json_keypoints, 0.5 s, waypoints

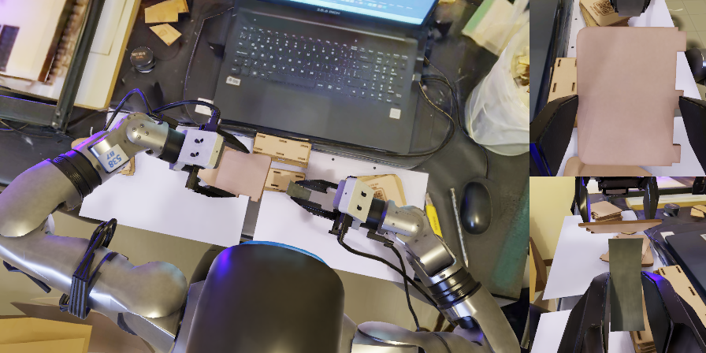R 195 -17 113, 11 97 -22, 99 -11 -1, 22. L 206 90 105, -7 -86 -51, -100 8 1, 71. Camera 103 27 761, 16 3 -99, 21 -98 1
{"right": {"points": [182.1, -133.4, 139.4, 174.5, -14.6, 113.8, 215.8, -19.3, 113.2]}, "left": {"points": [214.5, 193.0, 166.3, 160.4, 93.6, 105.8, 251.3, 86.6, 104.6]}}

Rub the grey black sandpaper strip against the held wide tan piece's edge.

{"right": {"points": [174.2, -132.9, 146.9, 174.5, -17.5, 111.6, 201.4, -20.9, 111.1]}, "left": {"points": [208.1, 226.1, 164.2, 166.8, 129.1, 95.5, 242.8, 129.3, 91.6]}}
